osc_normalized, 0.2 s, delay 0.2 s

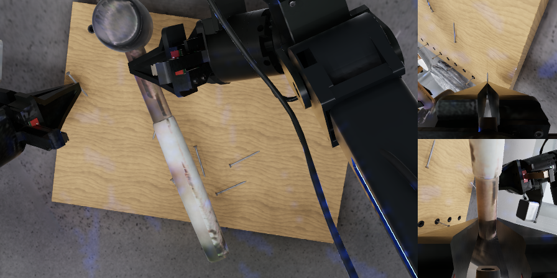R 419 91 119, -13 87 -47, -15 45 88, 20. L 391 183 58, 41 -61 -68, 10 77 -63, 1. Camera 428 4 708, -14 5 -99, -2 -100 -5

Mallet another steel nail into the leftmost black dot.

[0.000, 0.000, 0.000, 0.000, 0.000, 0.000, 1.00, 0.106, -0.014, -0.013, 0.114, -0.425, -0.204, 1.00]
